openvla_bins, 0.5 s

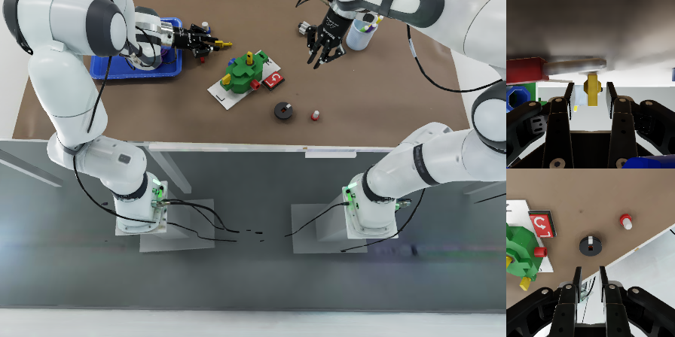R 187 -325 957, -32 55 77, 67 71 -24, 23. L -142 -469 1179, 89 -3 46, -19 -94 30, 36. Camera 1001, 1 -31 -95

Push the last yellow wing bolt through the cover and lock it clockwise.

128 128 128 128 128 128 68 128 128 128 128 128 128 103
